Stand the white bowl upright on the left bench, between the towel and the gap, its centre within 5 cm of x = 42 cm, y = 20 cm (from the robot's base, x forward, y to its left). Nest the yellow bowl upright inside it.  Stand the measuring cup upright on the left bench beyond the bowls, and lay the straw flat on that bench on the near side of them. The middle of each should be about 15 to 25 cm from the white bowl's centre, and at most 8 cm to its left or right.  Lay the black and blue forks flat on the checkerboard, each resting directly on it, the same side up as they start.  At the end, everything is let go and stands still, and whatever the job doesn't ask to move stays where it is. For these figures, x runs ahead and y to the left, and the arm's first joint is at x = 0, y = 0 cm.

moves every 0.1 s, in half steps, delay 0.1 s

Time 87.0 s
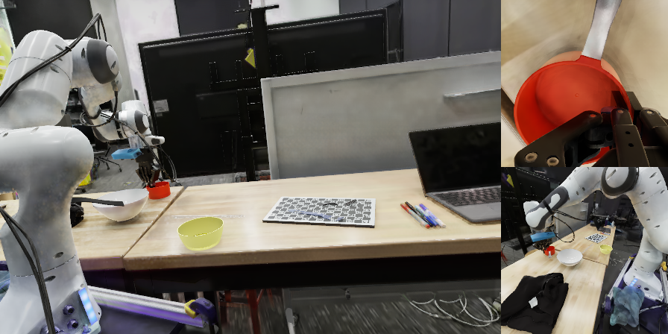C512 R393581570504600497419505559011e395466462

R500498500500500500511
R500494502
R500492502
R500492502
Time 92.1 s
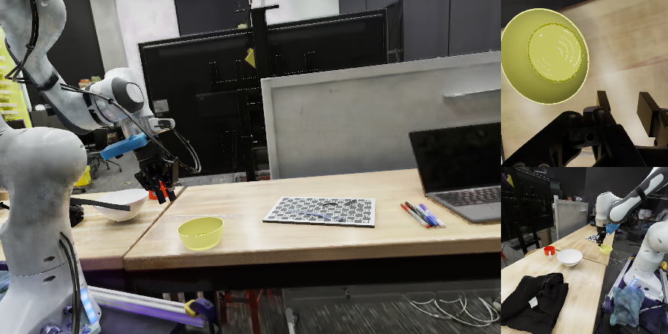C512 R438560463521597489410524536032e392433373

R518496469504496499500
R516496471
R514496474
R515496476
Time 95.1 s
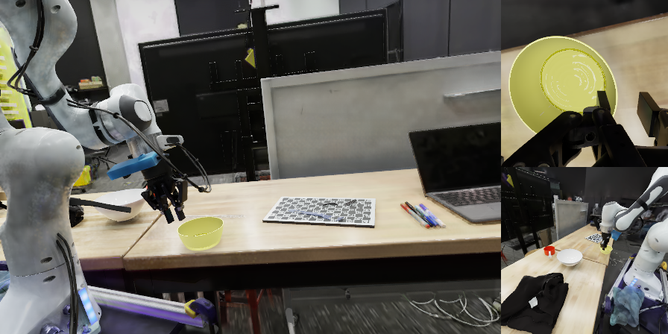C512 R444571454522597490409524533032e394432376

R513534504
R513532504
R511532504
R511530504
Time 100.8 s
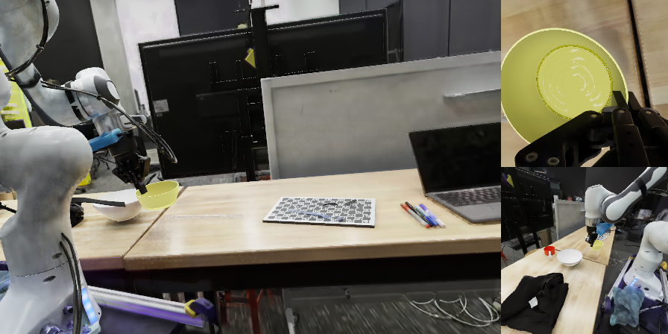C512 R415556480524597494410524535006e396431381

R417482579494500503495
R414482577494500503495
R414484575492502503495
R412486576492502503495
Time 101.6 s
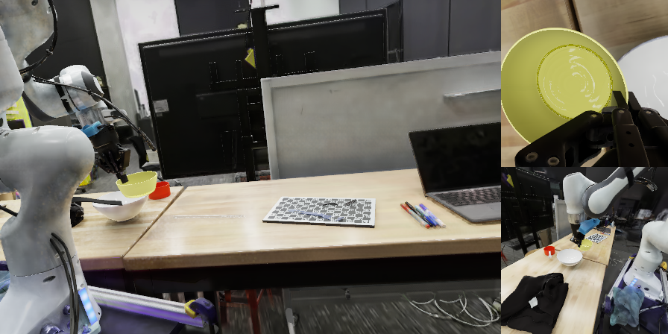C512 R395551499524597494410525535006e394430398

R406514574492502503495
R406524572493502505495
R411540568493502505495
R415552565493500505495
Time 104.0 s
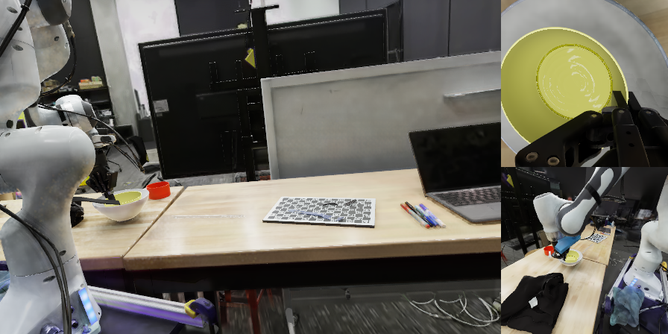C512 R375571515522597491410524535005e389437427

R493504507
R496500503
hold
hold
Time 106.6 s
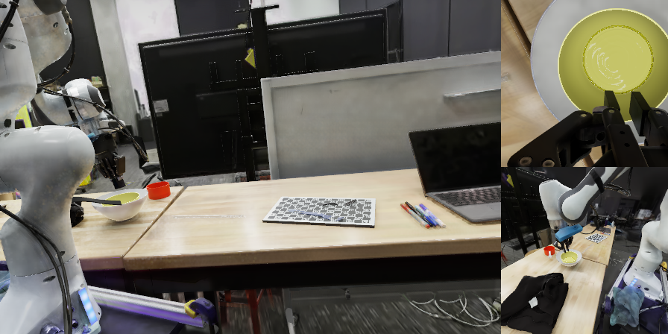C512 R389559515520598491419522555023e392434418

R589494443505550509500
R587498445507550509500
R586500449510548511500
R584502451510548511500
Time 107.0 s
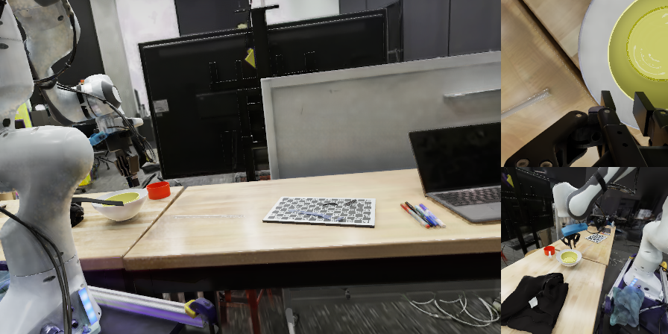C512 R401559510517598489433519572024e395433414

R582504452510550511500
R582504454509550509505
R580504454511550508505
R580504456511550508506
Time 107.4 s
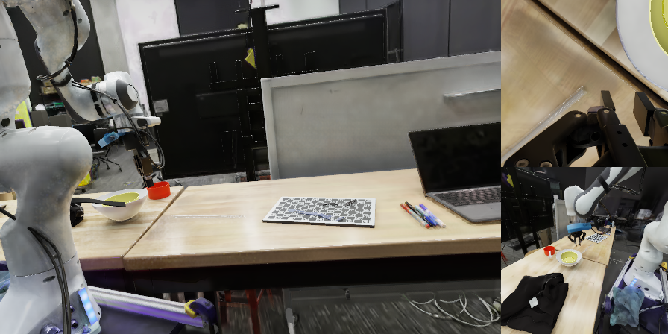C512 R415559505512599490452515586027e397432410

R580504456512550510500
R580504456512550510500
R580504456512548510500
R578504456511548508500
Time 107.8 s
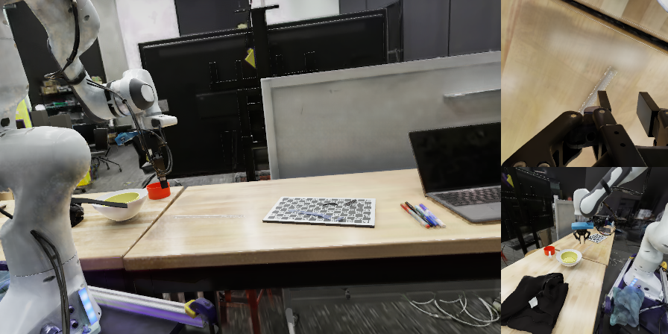C512 R428559500508599492474510596031e399431407

R579504458511550508500
R573502461511548508506
R564502464509542509506
R552502468509536507505
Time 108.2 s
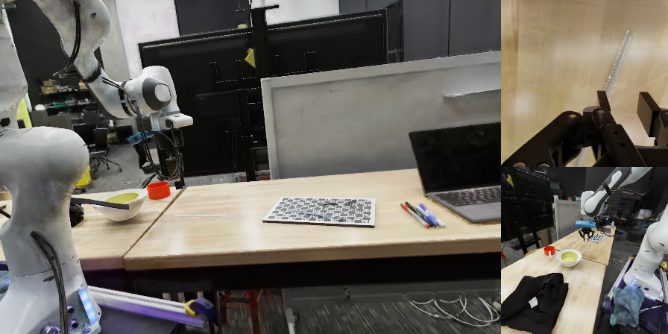C512 R441560496505600495497506600035e401431405

R531502477507524507500
R521504481507520505500
R517504481507518505500
R519504481507518505500
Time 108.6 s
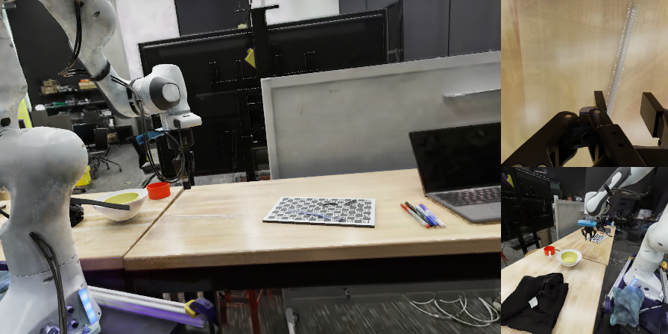C512 R448560493503600496510503599037e402431404

R519504481507516507500
R517504481507516507500
R518504483505514505500
R516504484505514505500
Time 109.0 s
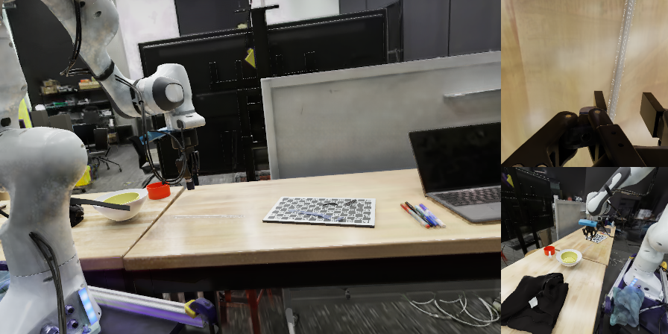C512 R451560492502600498516502599037e403431404

R514504486505514505500
R510504486505510505500
R506504489505508503500
R503504492505506503500
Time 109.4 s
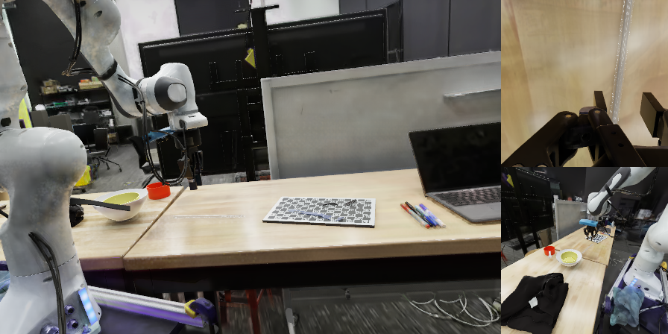C512 R453560491502600498520502598037e403431404

R501504492505504503500
R499504490503504504500
R499504490503504504500
R499504490
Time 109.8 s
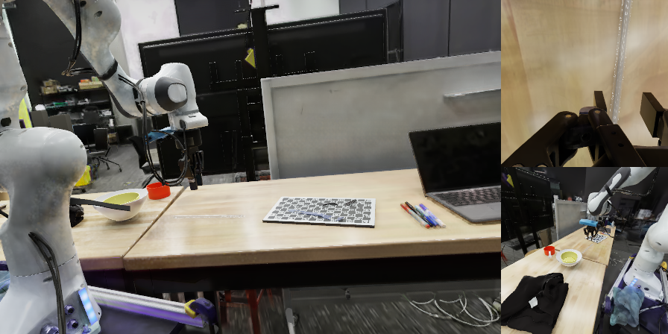C512 R453560491501600499521501598037e403431404

R499502494
R499500496
R500496498
R500496498
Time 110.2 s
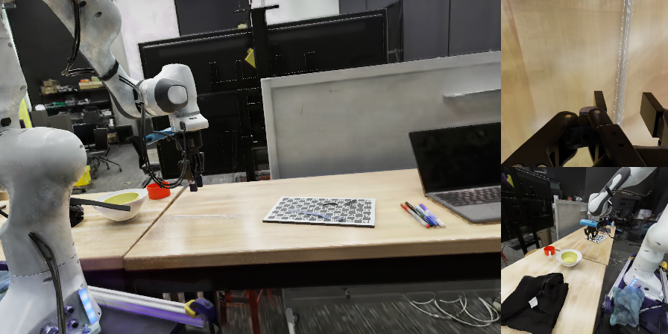C512 R453561490500600499523501597037e403431403

hold
hold
hold
hold
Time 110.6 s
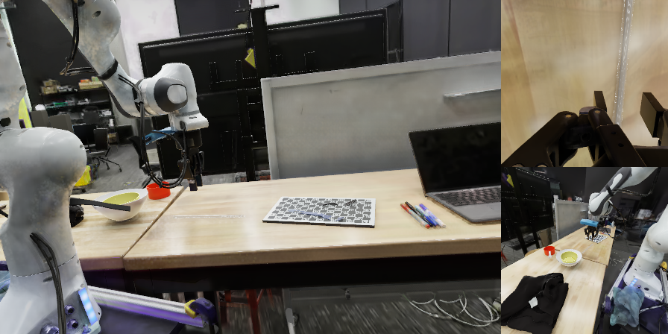C512 R453560490500600500522500598037e403431403

hold
hold
R507524509
R514548516
R521572521
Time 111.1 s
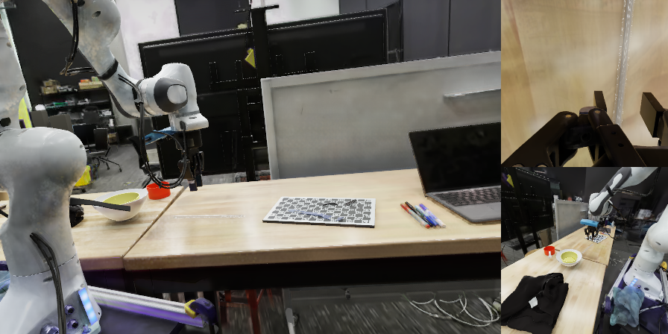C512 R453561490500600500522500598037e403431404

R526590525
R521574521
R519570519
R517560520
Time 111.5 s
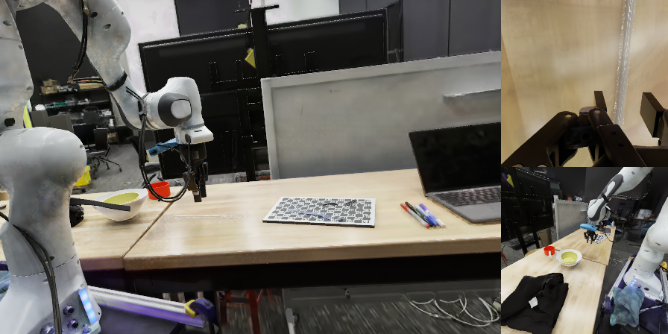C512 R455571491500600500522500598037e406433411

R515556520
R513542518
R511538517
R509534517
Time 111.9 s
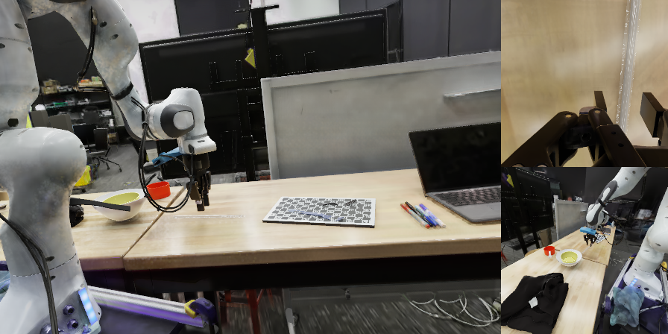C512 R456577491500600500522500597037e408435418

R507534517
R505532518
R505532518
R503530518
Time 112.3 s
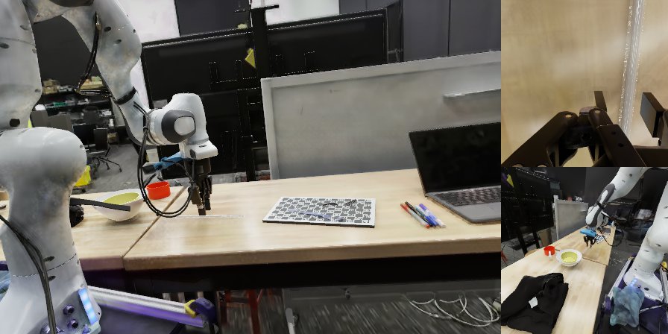C512 R456581491500600500523500597037e409436421

R503530518
R501528518
R501522518
R501516518
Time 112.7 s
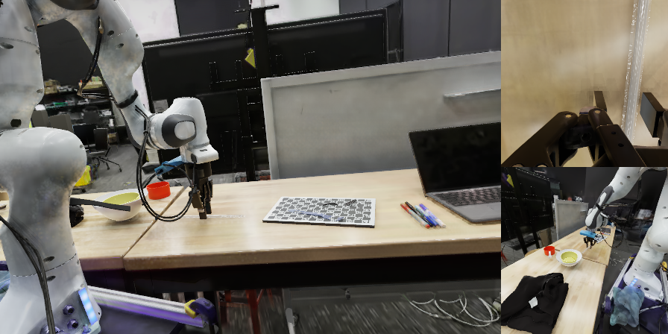C512 R456584491500600500523500597037e409437423

R501512520
R501510520
R502508516
R503508510
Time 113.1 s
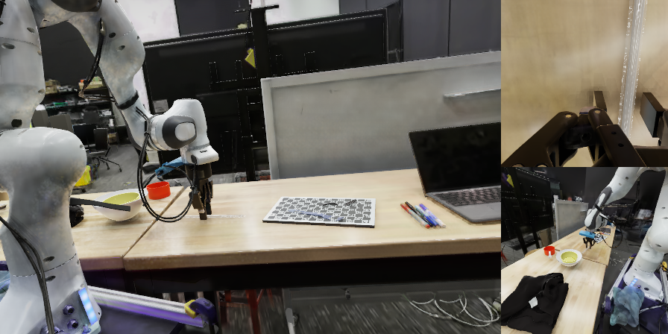C512 R456585493500600500522500598037e410437424

R503506504
hold
hold
hold
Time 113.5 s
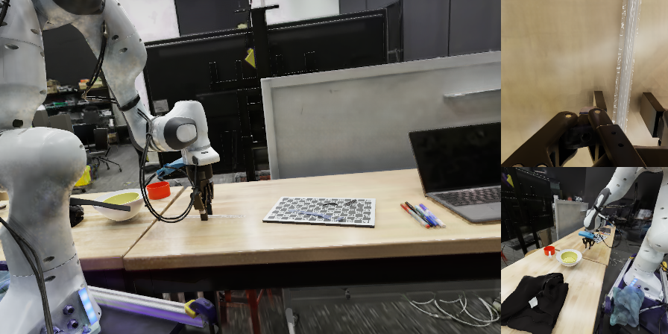C512 R457586494500600500522500598037e410438426

R500498498500500502463
R498498498500498502463
R497498496500498500465
R497500494500498500475
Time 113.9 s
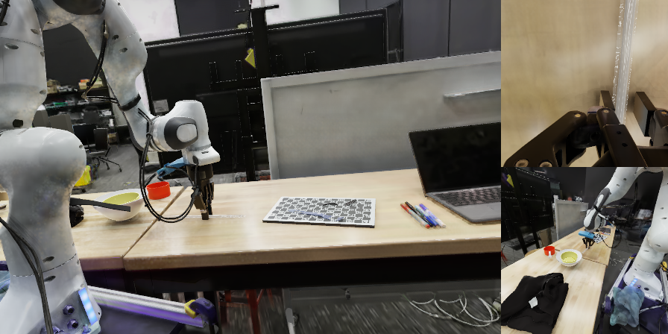C512 R457586494500600500522500598016e410438426

R497500494500500500484
R497500494500500500493
R497500494500500500494
R497500494500500500494
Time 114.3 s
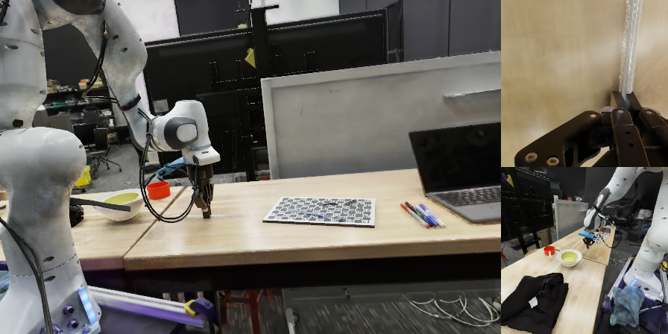C512 R457586494500600500522500598006e410438426

R497500494
R497500494
R497500494
R497500494
R497500494
R497500496
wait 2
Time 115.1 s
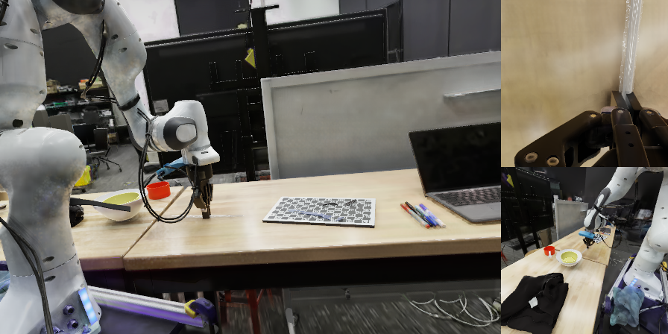C512 R457586494500600500522500598006e410438426

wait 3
R500488500
R500474500
R500452500
R500428502
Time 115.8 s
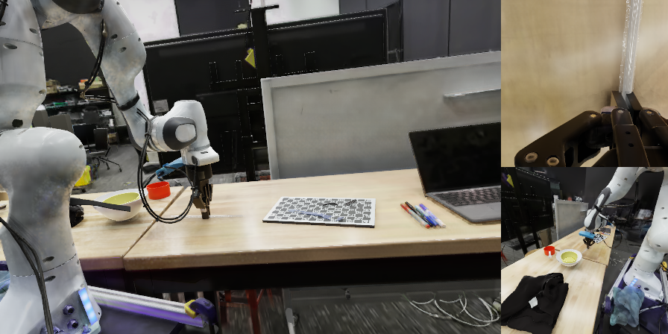C512 R456585493500600500522500598006e410437424

R496406499498498500494
R489392496
R474390490498498500494
R461394483498496500494
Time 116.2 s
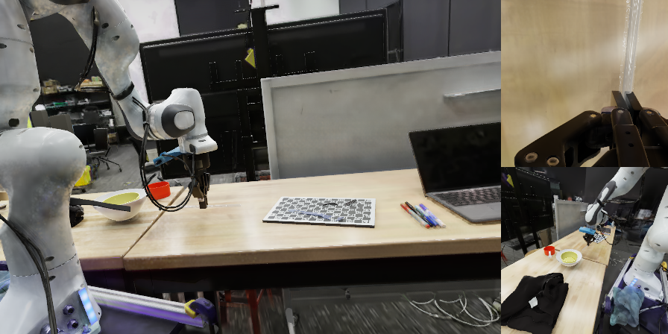C512 R455573494499600501519499598006e407434415

R442410478
R426424475498496498494
R413442470498496498494
R406454467498494498494
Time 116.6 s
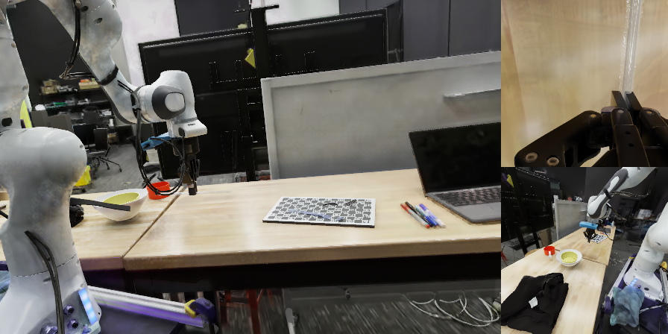C512 R446563491499600501516500599006e402431403

R406468465
R408476465498496498494
R408484467499496496494
R408488467499496496494
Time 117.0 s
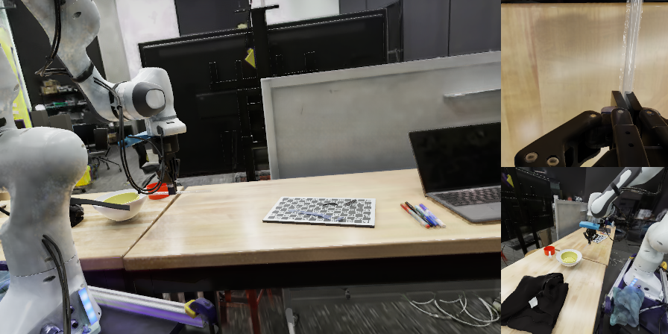C512 R432562486498600500512500599006e398430394

R409492469499496496494
R411494471499496496494
R411496475502496498494
R412498477502496498494
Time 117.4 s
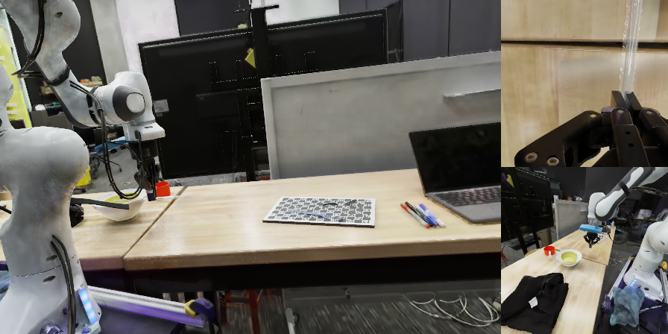C512 R418563481499600498507502600006e395431387

R410498479504496497494
R406498481
R405500484506498501494
R403500484506498501494
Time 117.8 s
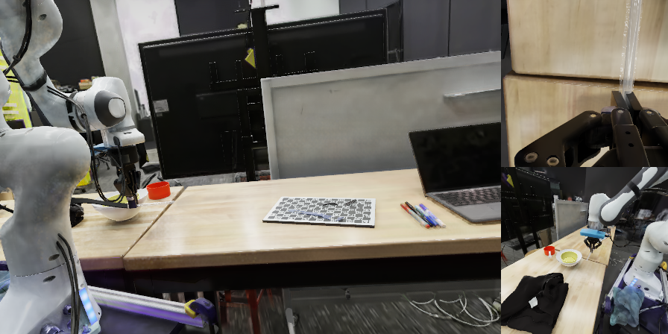C512 R407565476500600497504503600006e394431382

R403504484506498501494
R403506484506498501494
R403510486506498501494
R403512486506498501494
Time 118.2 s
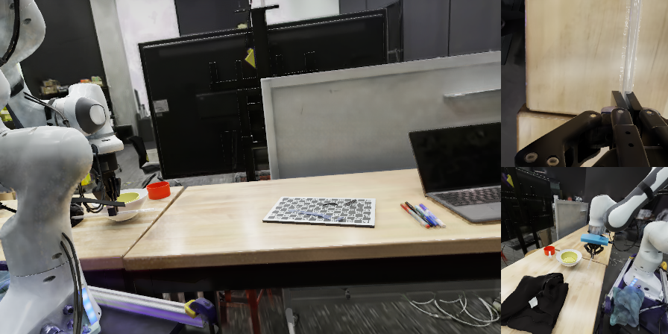C512 R394568472501600498500502600006e393432378

R403518488504498501494
R405524488505498503494
R429516496
R437524499503500504494
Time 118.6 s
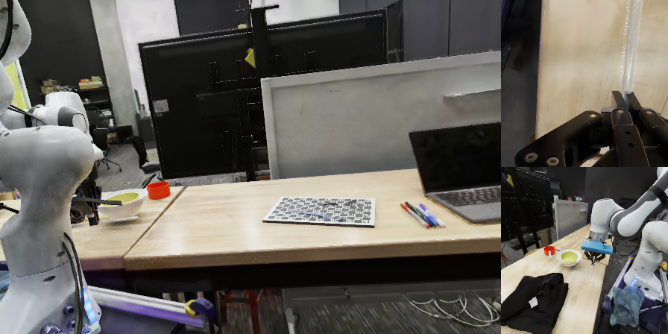C512 R381572467501600499496501600006e393432378

R444528502e486492544
R444532504e484492555
R454524507
R465526509
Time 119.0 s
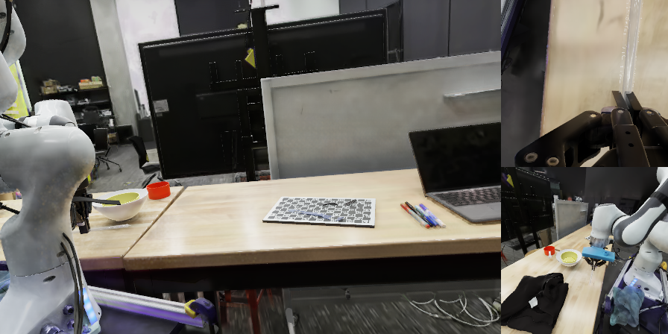C512 R376576465501600499495501600006e392431382

R469524513
R472524514
R474522514
R474520514
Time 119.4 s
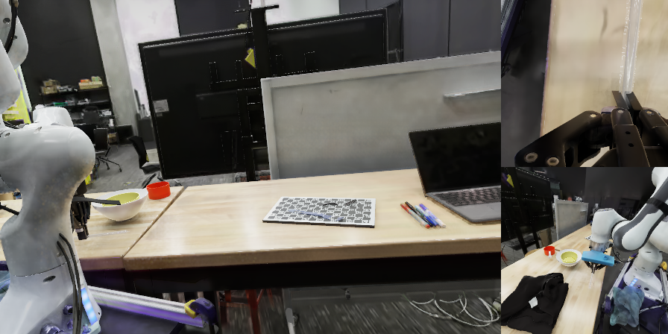C512 R375580465501600499495501600006e391431387

R476518514
R476518514
R476518514
R478512513
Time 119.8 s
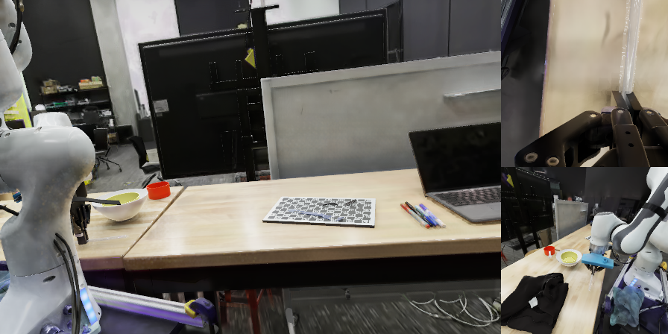C512 R374583465500600499495501600006e390430392

R478506515
R480500517
R480496517
R481496519
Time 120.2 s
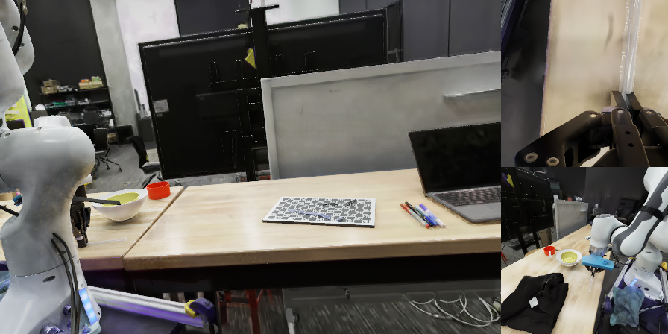C512 R374585464500600499495501600006e390430395

R481494519
R482496517
R486498512
R489500506
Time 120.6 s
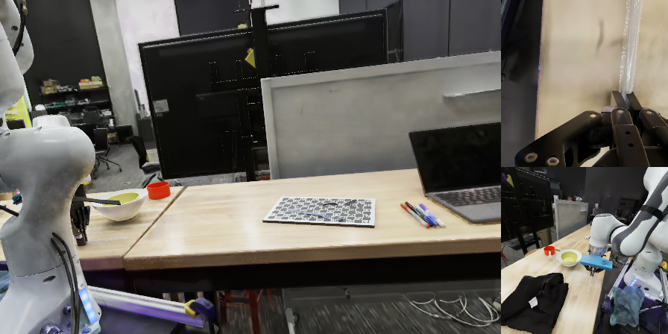C512 R372584466500600500496500600006e390430395

R494500501
R496500499
R500500498
hold
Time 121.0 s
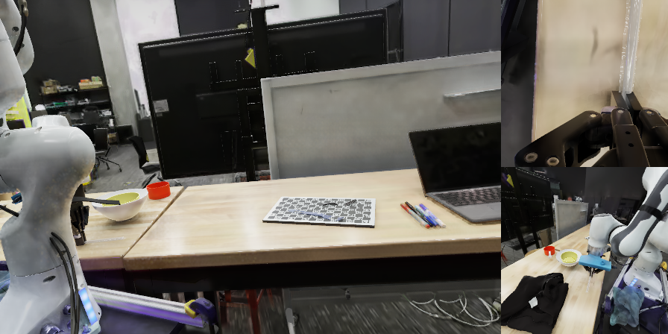C512 R371585467499600500497500600006e390430396

hold
hold
R502498500500498500526
R502498500500498500526
R502498500500498500525
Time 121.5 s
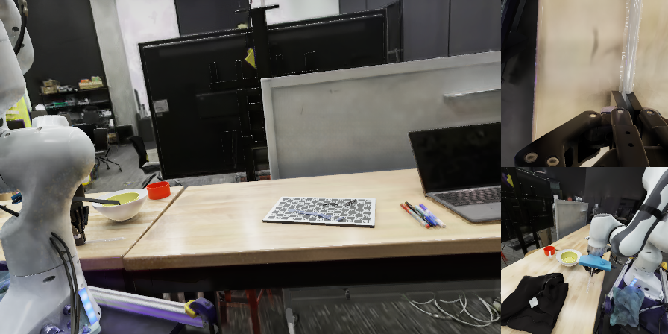C512 R371585466499600500497500600008e390430396

R502498500500498500523
R502498500500498500514
R502498500500498500505
hold
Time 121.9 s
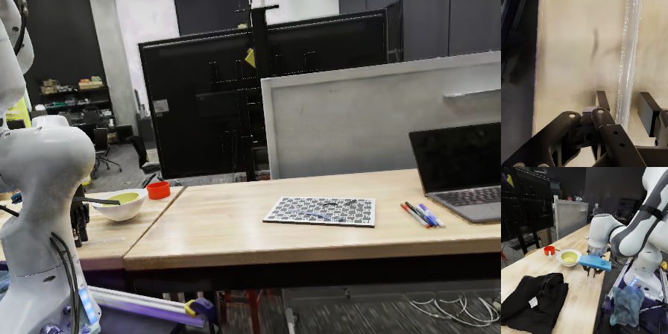C512 R371585466499600500497500600033e390430396

hold
hold
hold
hold
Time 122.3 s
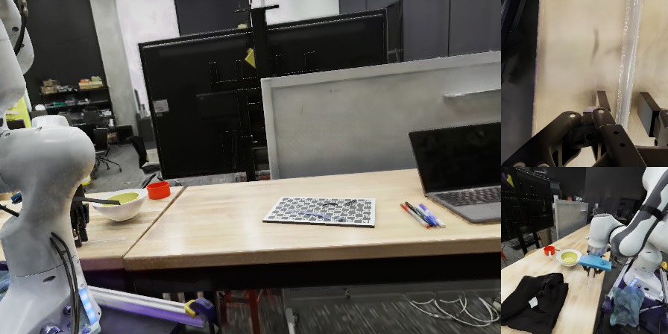C512 R371585466499600500496500600032e390430396

hold
hold
R502476498
R502452498
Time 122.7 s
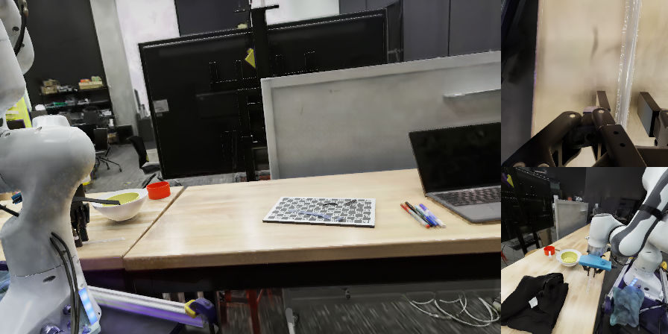C512 R371584467499600500496500600032e390430394

R502426498504502499500
R500408500506502499500
R500398500514502500500
R502396502518504499500
